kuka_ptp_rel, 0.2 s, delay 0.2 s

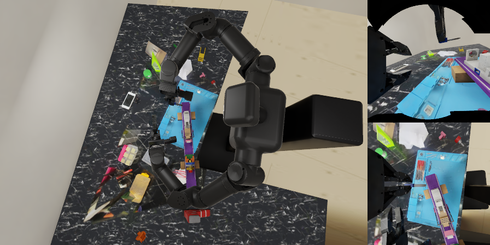R joints 84 -139 -68 -103 12 -24 68, 387 -109 149, -2 -2 -100, 3 100 -2, 12. L joints 135 141 110 -73 -57 -28 12, 490 2 90, 35 -87 -34, -1 36 -93, 54. Camera 245 211 1259, 4 -19 -98, -98 -21 0

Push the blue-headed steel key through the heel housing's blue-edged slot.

R: PTP_REL {A1 0.21, A2 -5.69, A3 1.86, A4 3.50, A5 0.85, A6 -1.50, A7 -2.96}
R: GRIP(4.8)
L: GRIP(53.8)
